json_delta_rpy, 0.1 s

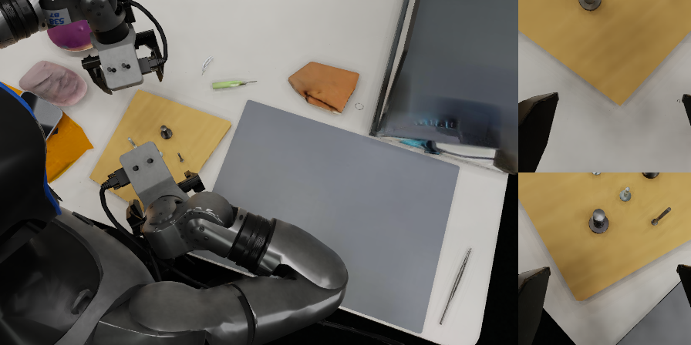R 147 11 82, 30 49 -82, 86 -52 0, 80. L 277 153 81, -19 -19 -96, -73 69 1, 79. Camera 70 -200 749, 25 14 -96, 50 -87 0

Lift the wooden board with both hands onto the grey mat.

{"right": {"position": {"x": 0.0, "y": 0.0, "z": -0.3}}, "left": {"grip": 0.98}}
